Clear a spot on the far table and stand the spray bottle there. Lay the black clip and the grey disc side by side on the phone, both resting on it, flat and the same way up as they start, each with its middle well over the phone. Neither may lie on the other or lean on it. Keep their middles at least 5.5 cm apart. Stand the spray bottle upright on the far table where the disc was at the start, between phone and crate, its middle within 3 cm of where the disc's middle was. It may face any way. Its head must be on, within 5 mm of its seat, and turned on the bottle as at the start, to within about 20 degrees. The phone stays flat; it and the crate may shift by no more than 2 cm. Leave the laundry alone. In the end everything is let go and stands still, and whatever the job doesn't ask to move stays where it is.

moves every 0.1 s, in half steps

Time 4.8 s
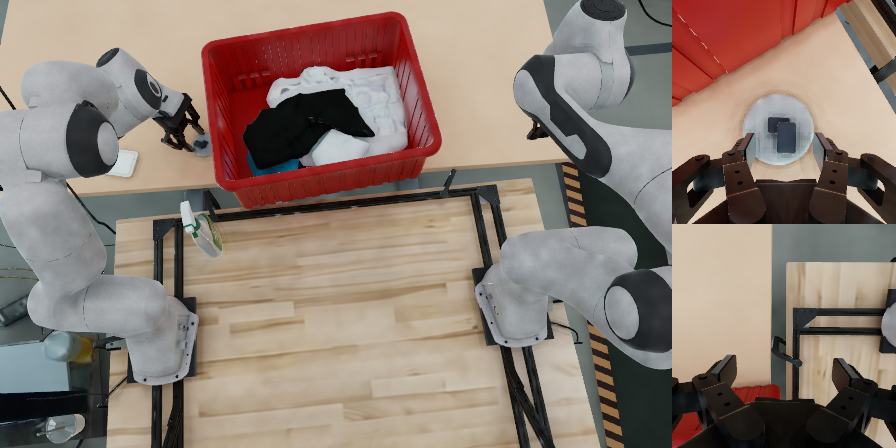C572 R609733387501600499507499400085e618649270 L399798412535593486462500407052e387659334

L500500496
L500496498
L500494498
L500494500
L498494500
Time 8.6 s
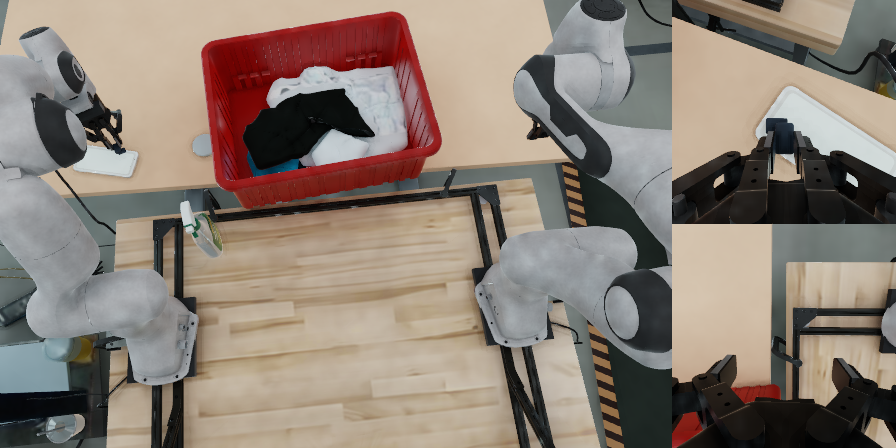C572 R609733387501600499507499400085e618649270 L341788404514593466408499461017e372661335

L350516495498570498490
L382528499498554498490
L409538502500540498490
L447548505500524498490
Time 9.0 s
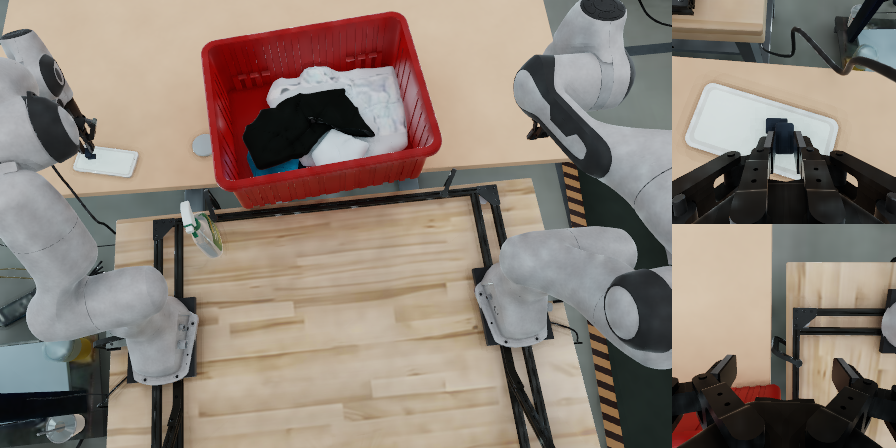C572 R609733387501600499507499400085e618649270 L323790402505592462401500486017e367665337

L471556509502514500490
L487550515502508500490e469526513
L495542516e469522509
L497528516
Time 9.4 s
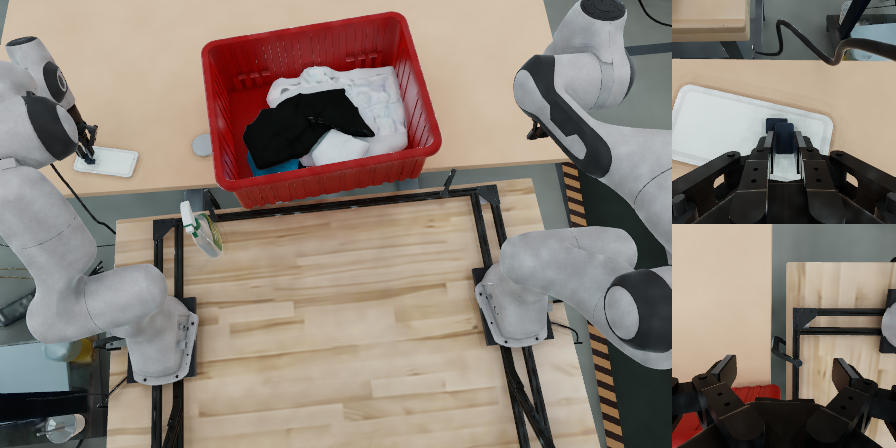C572 R609733387501600499507499400085e618649270 L320796401504592460400500492017e364668340

L497518516
L499510516506498503490
L501508516506498503490
L503508516506498503490
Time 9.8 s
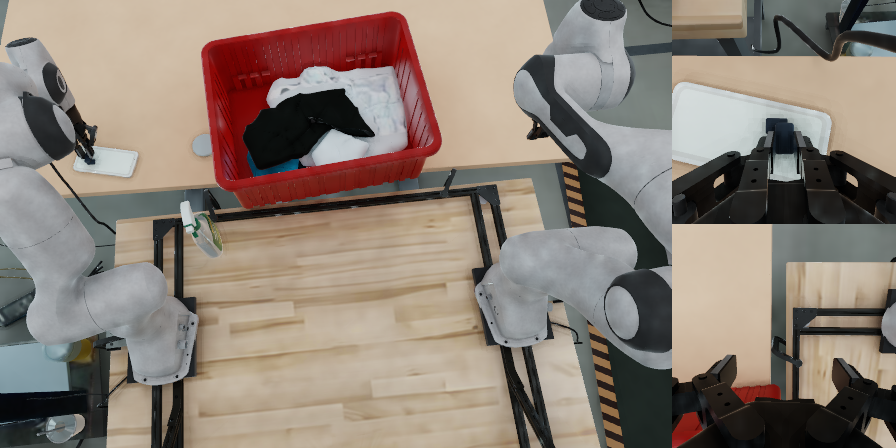C572 R609733387501600499507499400085e618649270 L320797402503592461400500492017e363669340

L503508512
L501506508
L500506502
hold
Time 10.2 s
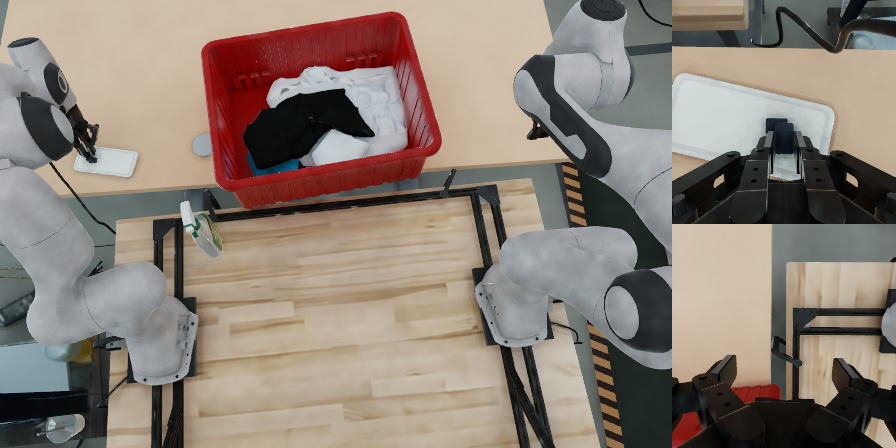C572 R609733387501600499507499400085e618649270 L320798403503593463400500491017e362669340

hold
hold
hold
hold
L500498500500500500532
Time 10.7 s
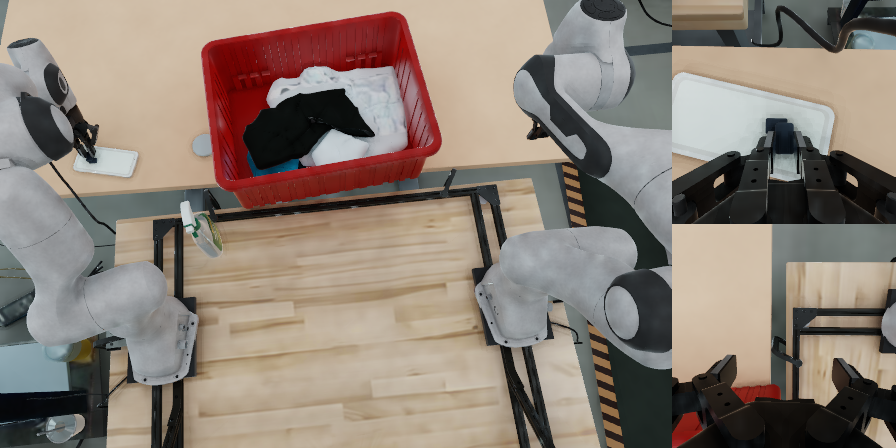C572 R609733387501600499507499400085e618649270 L320798403503593463400500491017e362669340

L500498500500500500532
L500498500500500500531
L500498500500500500523
L500498500500500500514
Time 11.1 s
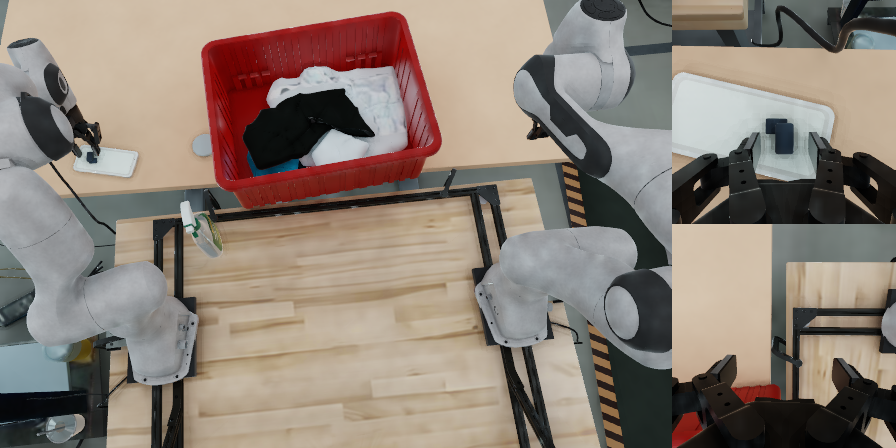C572 R609733387501600499507499400085e618649270 L320798403503593463400500491046e362669340

L500498500500500500505
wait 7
L500484498
L502470498
L522448500500490500536
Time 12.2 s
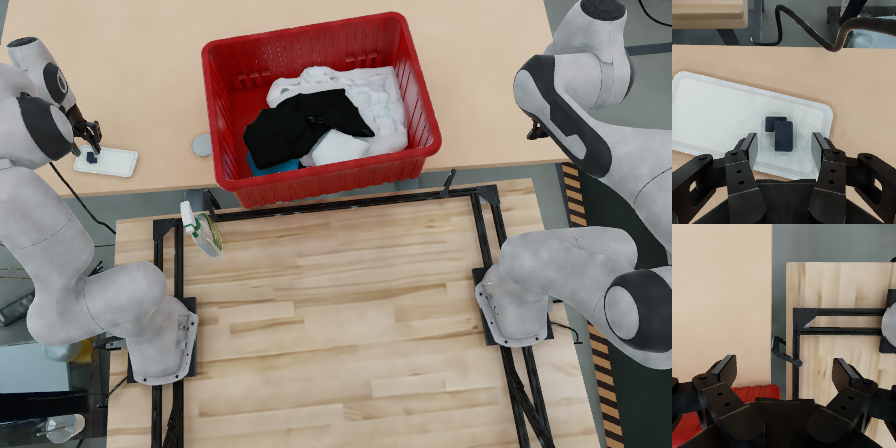C572 R609733387501600499507499400085e618649270 L320797404503593463400500491050e362669339

L542428500498478500536
L588440502498456498534
L628460505500436496525e525464472
L654486506500424496516
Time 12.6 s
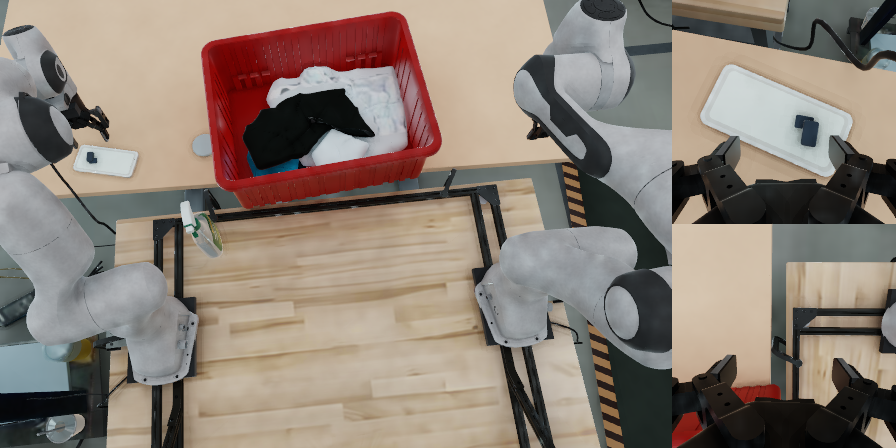C572 R609733387501600499507499400085e618649270 L330790407510593465405499470081e365665337

L665502499498418496507
L665510495498416496500
L661510498500416498500
L659508498500414498500
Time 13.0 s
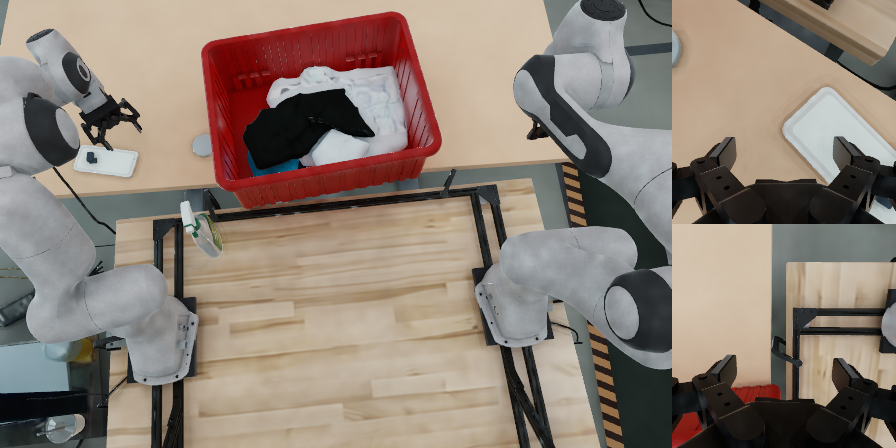C572 R609733387501600499507499400085e618649270 L354792409524593471425499434085e370662335

L657506498502414498500
L655504498502414498500
L653502496502414500500
L647502495500416500500
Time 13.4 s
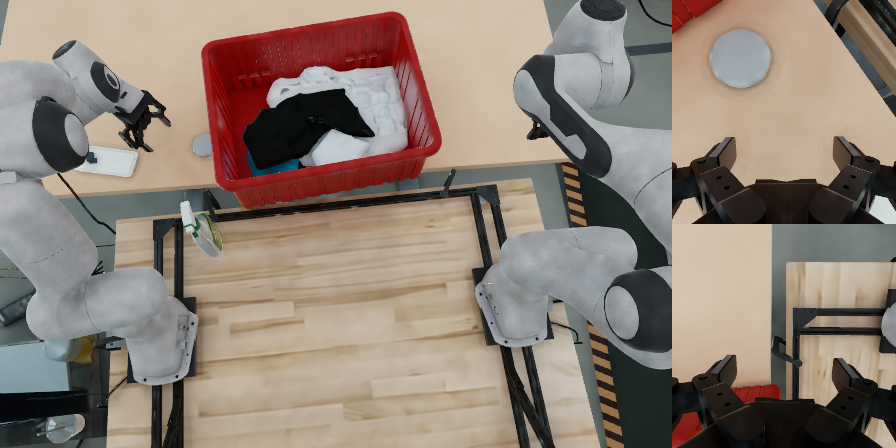C572 R609733387501600499507499400085e618649270 L377794412534593484459500409085e375659333

L641500493500418500500
L621500491500428500500
L601498491500436500500
L569496488500452500500
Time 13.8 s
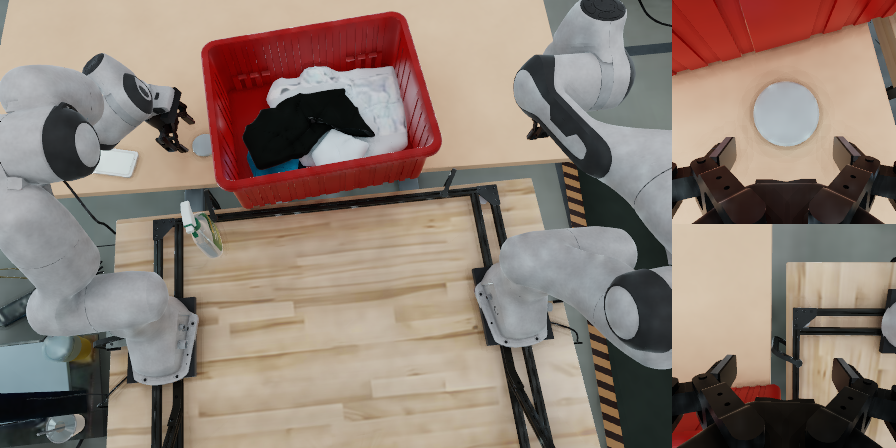C572 R609733387501600499507499400085e618649270 L396795414538593497492499400085e382657331

L547496488500464500500
L521494488502476500500
L507494489502486500500
L501492488502490500500
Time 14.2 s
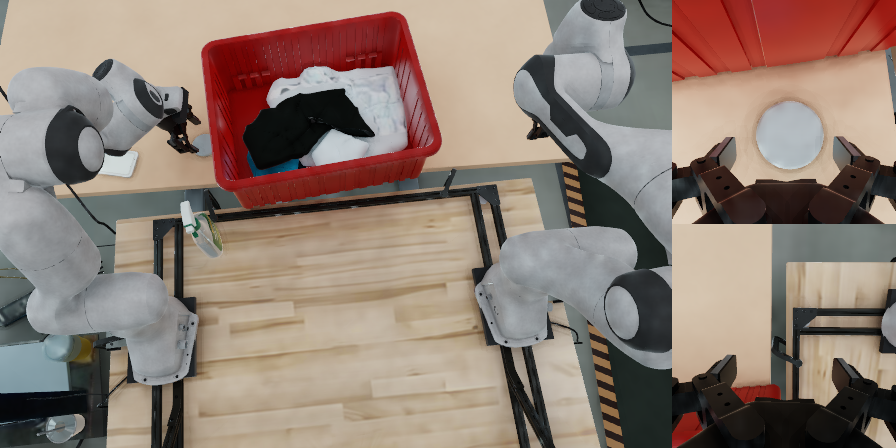C572 R609733387501600499507499400085e618649270 L400796413537593500503499400085e384656330

L501492488500494500500
L501492488
L501494488
L501494490
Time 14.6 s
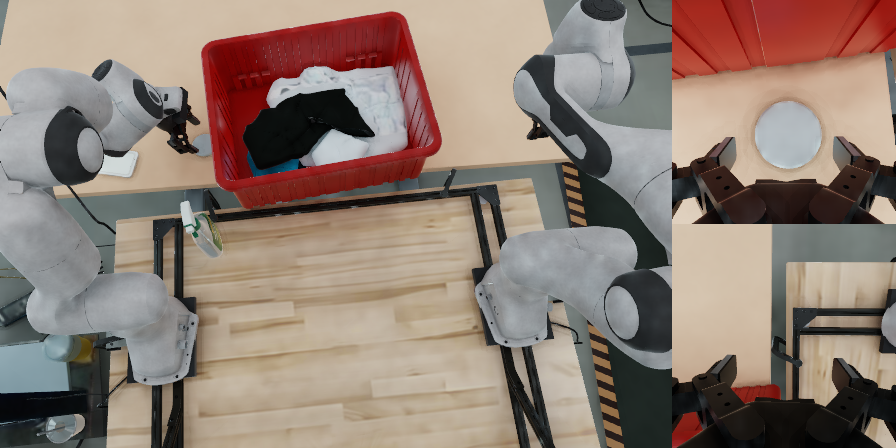C572 R609733387501600499507499400085e618649270 L400795413537593501505499400085e384655329

L501496492
L500498496
hold
hold
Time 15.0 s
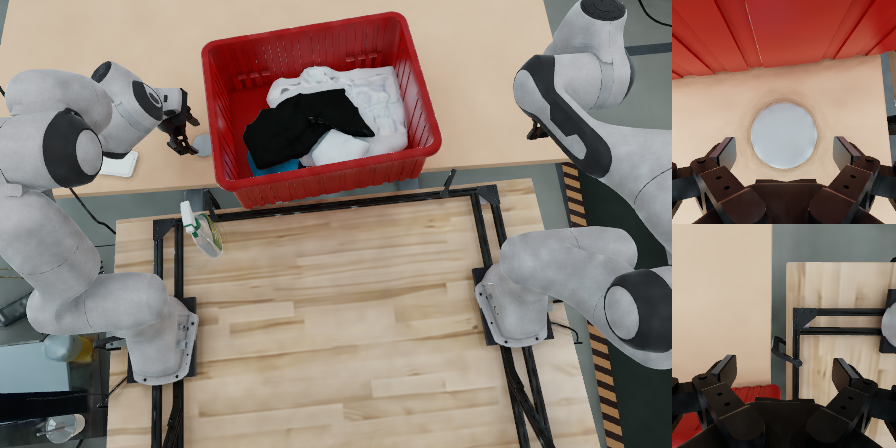C572 R609733387501600499507499400085e618649270 L400795412537593501505499400085e384655328

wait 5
L504514502
L510526503
L514534503
L512532501
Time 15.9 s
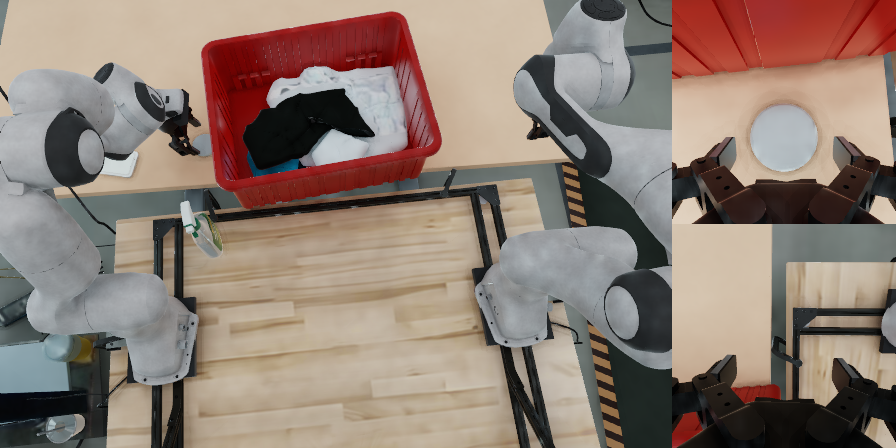C572 R609733387501600499507499400085e618649270 L401796412537593502506499400085e384655329

L510532503
L510530505
L509528507
L511528507
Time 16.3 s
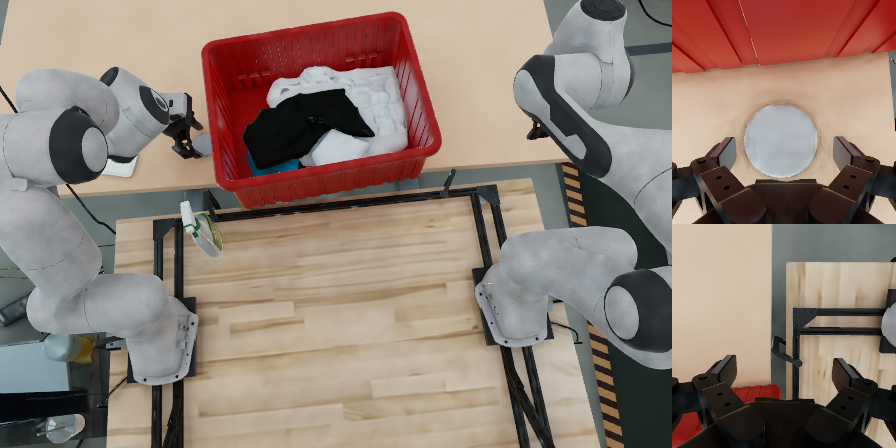C572 R609733387501600499507499400085e618649270 L402799411537593501507499400085e385657331

L513528509
L515526509
L513522511
L511516511
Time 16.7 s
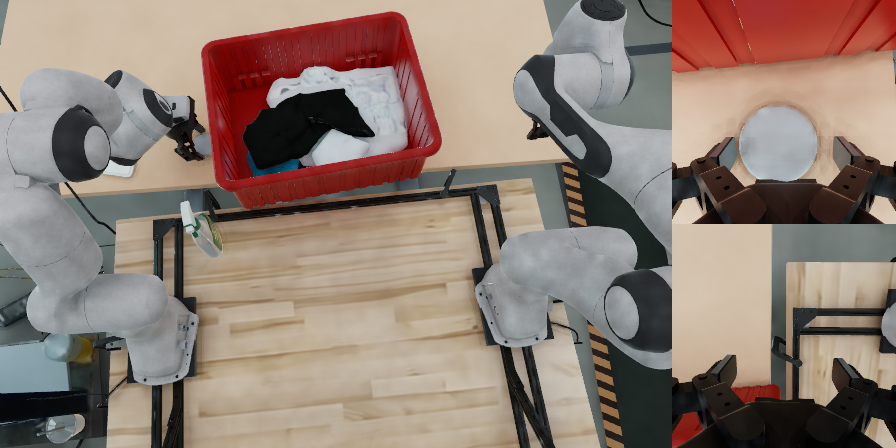C572 R609733387501600499507499400085e618649270 L403802410536593501507499400085e385658332

L509512513
L507508513
L507508513
L507508513
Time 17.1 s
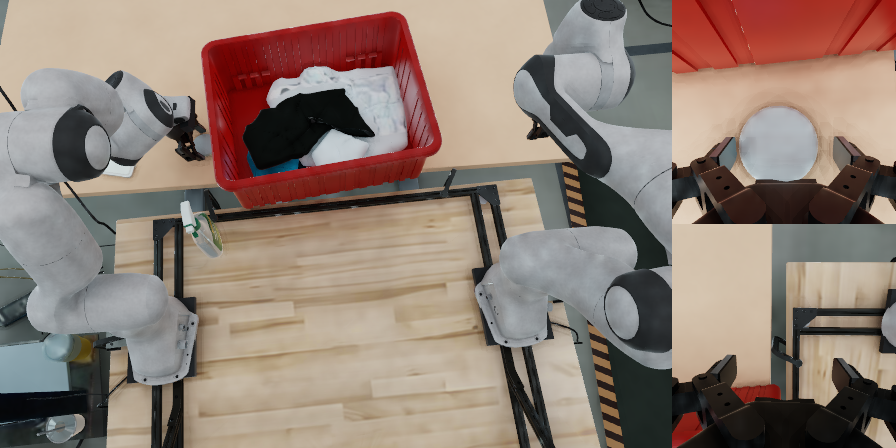C572 R609733387501600499507499400085e618649270 L403802411536593501506499400085e385658333

L507508513
L503508508
L499506506
L498502502
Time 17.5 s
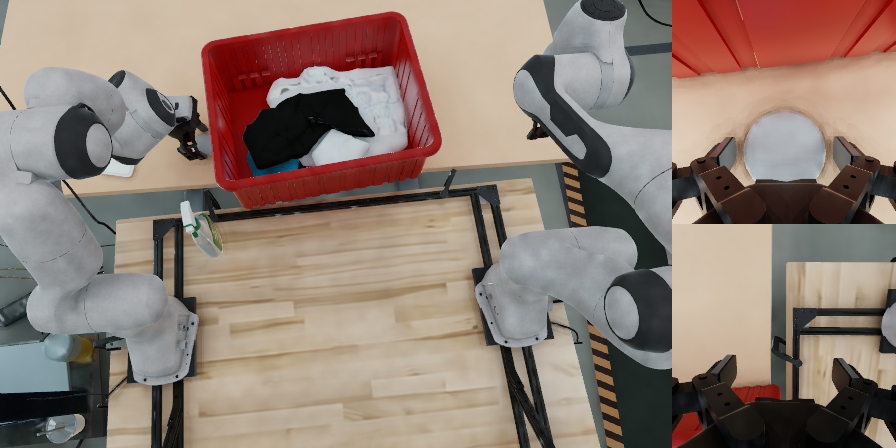C572 R609733387501600499507499400085e618649270 L404803412537593501505499400085e385659334

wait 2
L500496498
L500496498
L500496498
L500496498
L500496498
L500496498
L500496498
L500496498
L500496498
L500496498
L500496498
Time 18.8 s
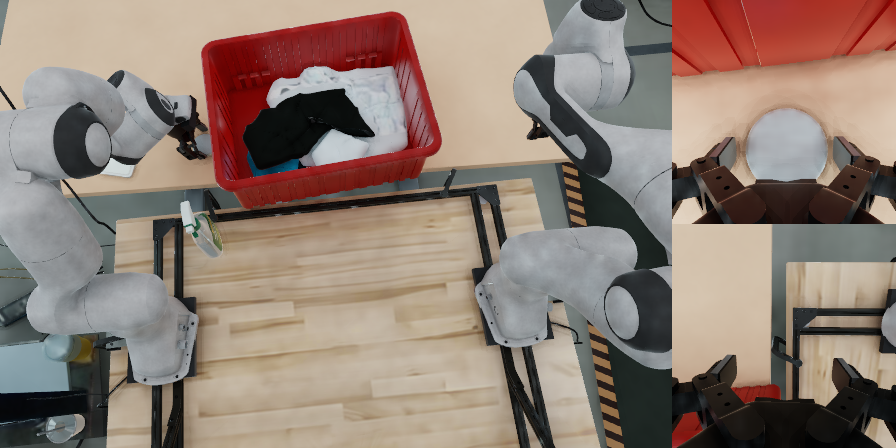C572 R609733387501600499507499400085e618649270 L404803413537593502505500400085e384659334

hold
L500500496
L500500496
L501500494
L501500494
L501500494500500500460
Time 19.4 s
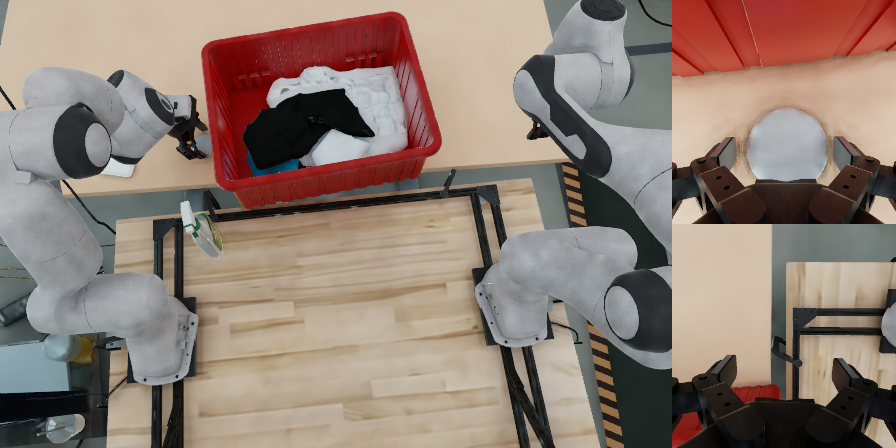C572 R609733387501600499507499400085e618649270 L404803413537593502505500400084e384659334

L500500496500500500460
L500500496500500500460
L500500498500500500460
L500502498500500500460
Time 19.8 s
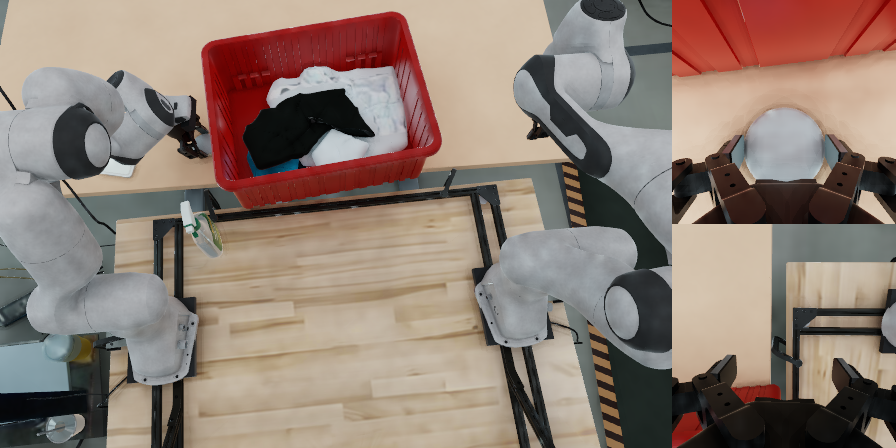C572 R609733387501600499507499400085e618649270 L404803412537593502505500400070e384659334

L500500500500500500460
L500500500500500500460
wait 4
L500486500
L500472500
L474444496
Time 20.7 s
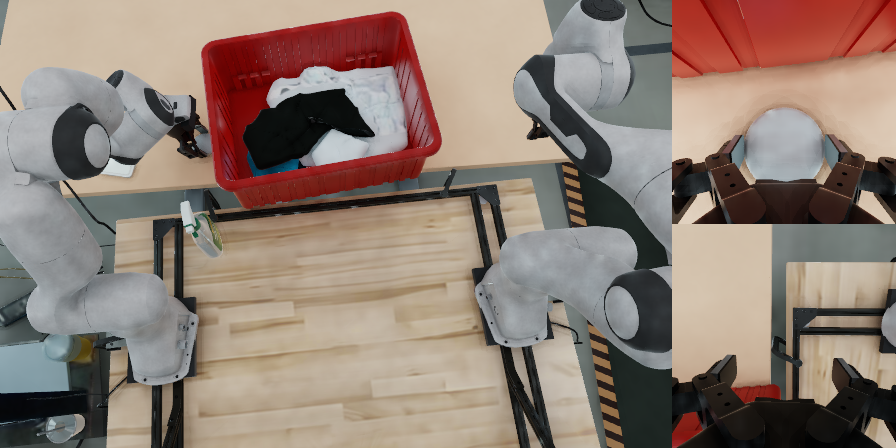C572 R609733387501600499507499400085e618649270 L404802412538593502505500400070e384658332

L451420490500504500490
L398428475500510500490
L355446463498514502490
L325472454498518502490
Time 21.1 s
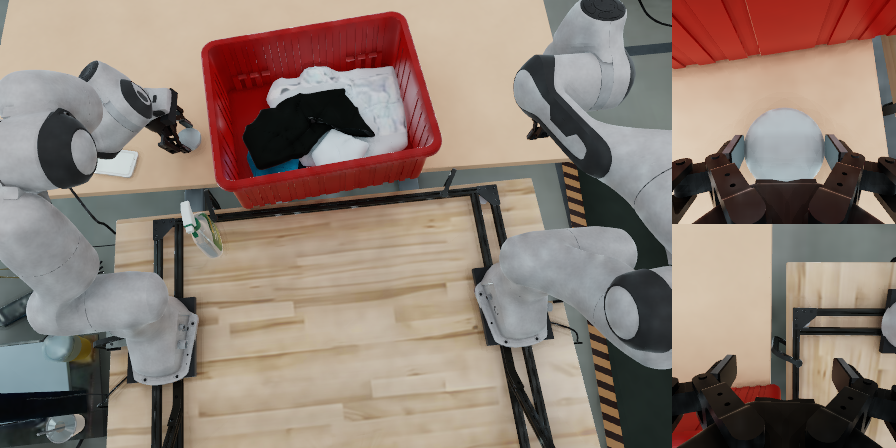C572 R609733387501600499507499400085e618649270 L391792410538592501501501400070e381654326

L316490451498520502490
L320500452498522502490
L327504456498522502490
L340504466498522502490
